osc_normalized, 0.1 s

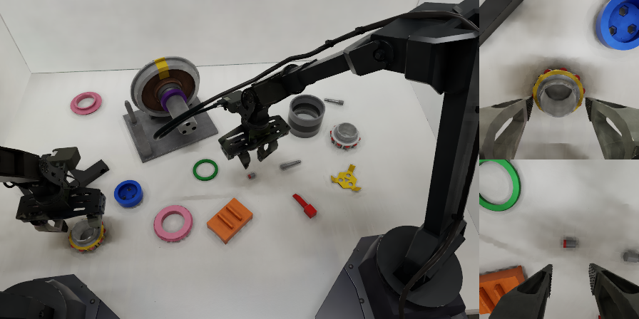R 308 -91 71, -1 5 -100, 36 -93 -5, 32. L 211 284 56, 0 0 -100, -6 -100 0, 64. Camera -119 -3 715, 56 -8 -83, -15 -99 -1

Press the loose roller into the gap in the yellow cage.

[0.000, 0.000, 0.000, 0.000, 0.000, 0.000, 0.04, -0.003, -0.001, -0.018, 0.000, 0.000, 0.000, -0.91]
